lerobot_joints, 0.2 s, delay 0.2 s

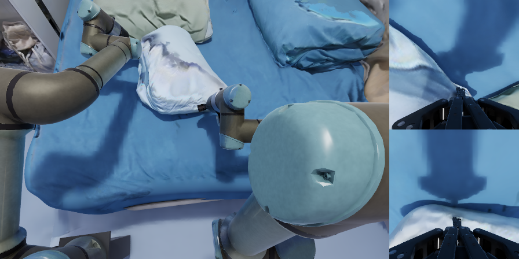R joints 85 -75 135 -178 -81 -16, 531 -177 61, 47 12 -87, -23 97 1, 0. L joints 76 -31 53 -139 -108 26, 913 133 55, 34 -39 -85, 70 71 -5, 0. Camera 84 -18 759, 43 -12 -89, -12 -99 7
{"right_j1.pos": 84.7, "right_j2.pos": -75.0, "right_j3.pos": 134.9, "right_j4.pos": -178.3, "right_j5.pos": -81.1, "right_j6.pos": -15.7, "right_grip.pos": 0, "left_j1.pos": 76.1, "left_j2.pos": -30.7, "left_j3.pos": 53.3, "left_j4.pos": -139.5, "left_j5.pos": -108.1, "left_j6.pos": 26.2, "left_grip.pos": 0}

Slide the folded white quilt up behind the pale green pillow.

{"right_j1.pos": 84.7, "right_j2.pos": -74.7, "right_j3.pos": 134.9, "right_j4.pos": -179.1, "right_j5.pos": -81.4, "right_j6.pos": -15.1, "right_grip.pos": 0, "left_j1.pos": 75.7, "left_j2.pos": -29.7, "left_j3.pos": 51.7, "left_j4.pos": -138.7, "left_j5.pos": -108.2, "left_j6.pos": 26.4, "left_grip.pos": 0}
